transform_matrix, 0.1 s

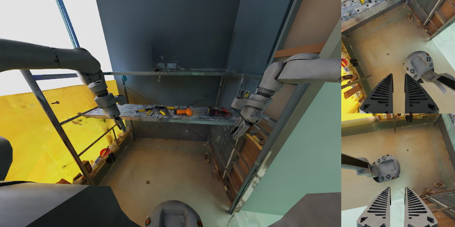R 224 -326 121, 6 23 -97, 97 -26 0, 43. L 282 351 106, 17 -12 -98, -58 -82 0, 35. Base. Camera -228 26 460, 91 2 -42, 3 -100 0
right matrix: 0.250 0.966 0.062 0.224 0.938 -0.258 0.232 -0.326 0.240 0.000 -0.971 0.121; gripper: 0.043
left matrix: 0.799 -0.577 0.171 0.282 -0.564 -0.817 -0.121 0.351 0.209 0.000 -0.978 0.106; gripper: 0.035
base: 0.000 0.000 0.000

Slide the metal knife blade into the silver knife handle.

right matrix: 0.251 0.966 0.063 0.224 0.938 -0.259 0.231 -0.326 0.240 0.001 -0.971 0.121; gripper: 0.042
left matrix: 0.799 -0.577 0.170 0.282 -0.564 -0.817 -0.120 0.351 0.208 0.000 -0.978 0.106
base: 0.010 -0.001 0.000
